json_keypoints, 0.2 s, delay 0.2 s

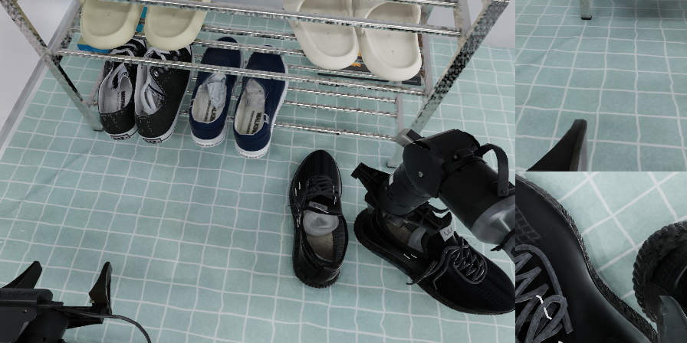R 337 -142 114, 8 2 -100, -54 -84 -6, 18. L 170 330 113, 91 13 -40, 13 -99 -4, 100. Camera 83 28 690, 46 6 -89, 14 -99 0
{"right": {"points": [327.2, -144.0, 233.6, 347.6, -125.7, 115.2, 326.7, -157.9, 112.9]}, "left": {"points": [61.4, 313.9, 160.9, 177.6, 270.7, 109.9, 162.5, 389.2, 115.2]}}

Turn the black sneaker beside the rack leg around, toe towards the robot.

{"right": {"points": [348.4, -148.6, 231.4, 366.8, -146.4, 112.4, 350.2, -158.1, 111.4]}, "left": {"points": [61.4, 313.9, 160.9, 177.6, 270.6, 110.1, 162.5, 389.2, 115.3]}}
